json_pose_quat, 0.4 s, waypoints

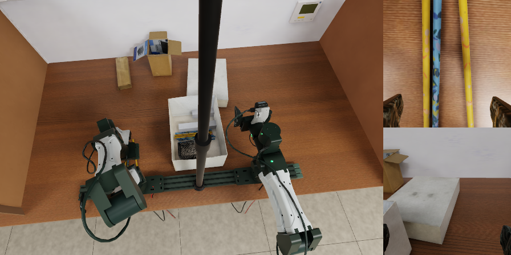R 240 -217 188, 99 12 -8, 12 -99 -5, 93. L 133 296 43, 13 1 -99, 4 -100 0, 76. Camera -190 34 890, 46 -3 -89, -9 -100 -2
{"right": {"position": [0.240, -0.217, 0.188], "rotation": [0.059, -0.735, -0.024, -0.675], "gripper": 0.093}, "left": {"position": [0.133, 0.296, 0.043], "rotation": [0.002, -0.998, -0.020, -0.064], "gripper": 0.076}}

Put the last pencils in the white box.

{"left": {"position": [0.133, 0.297, 0.031], "rotation": [0.001, -0.998, -0.016, -0.063]}}
